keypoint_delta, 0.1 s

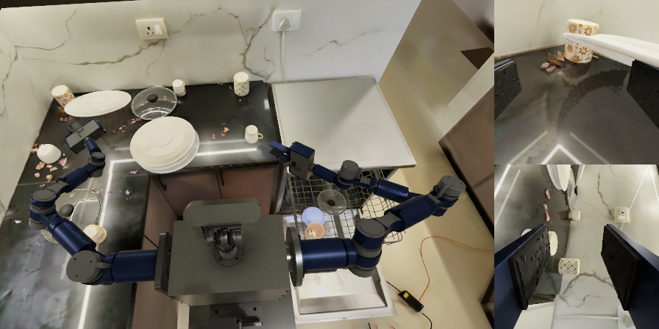R 96 892 635, -78 14 61, -11 -99 8, 40. L -811 950 833, -63 17 76, 74 -15 65, 85. Camera 1032, -1 85 53, 100 1 0

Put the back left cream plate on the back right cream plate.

R500500500501504500500495501 L481487498534532505510444532
